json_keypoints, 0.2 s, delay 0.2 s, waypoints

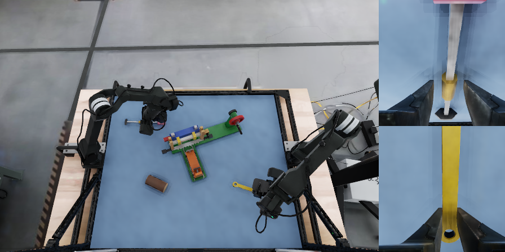R -167 -304 58, 1 0 -100, 94 -33 1, 13. L 197 253 16, 1 50 -87, -100 3 1, 27. Camera -301 10 1031, 42 1 -91, 0 -100 -1
{"right": {"points": [-168.4, -304.0, 178.2, -182.9, -298.2, 58.1, -152.0, -308.9, 58.3]}, "left": {"points": [195.7, 193.4, 120.6, 173.2, 253.6, 16.6, 220.5, 252.2, 16.3]}}

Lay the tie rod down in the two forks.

{"right": {"points": [-168.5, -304.1, 178.0, -177.2, -300.2, 58.0, -158.3, -307.0, 58.1]}, "left": {"points": [193.9, 193.8, 120.3, 186.1, 253.4, 16.0, 206.1, 252.9, 16.1]}}
